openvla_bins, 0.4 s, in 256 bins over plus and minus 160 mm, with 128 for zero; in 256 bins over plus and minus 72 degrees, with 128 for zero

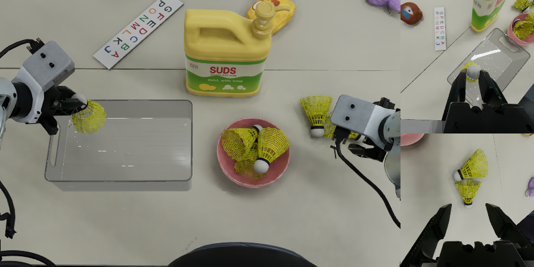R 285 -7 721, -8 -3 100, 42 -91 1, 63. L -200 -52 655, 47 -6 88, 66 69 -30, 20. Camera 742, 0 -38 -92

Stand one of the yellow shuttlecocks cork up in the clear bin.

128 128 128 128 128 128 196 128 127 128 128 128 127 40
